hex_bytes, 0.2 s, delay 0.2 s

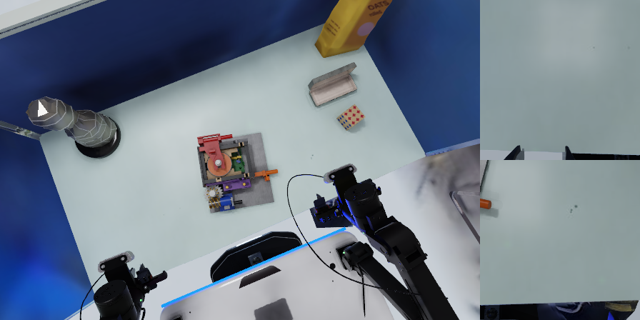R 253 772 34, -16 88 44, 94 0 35, 86. L -267 775 -170, -18 89 43, 93 1 38, 26. Camera 968, 0 99 15, 100 0 0

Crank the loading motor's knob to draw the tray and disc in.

8008008008008008000268007FF8097FD7F9800B3D
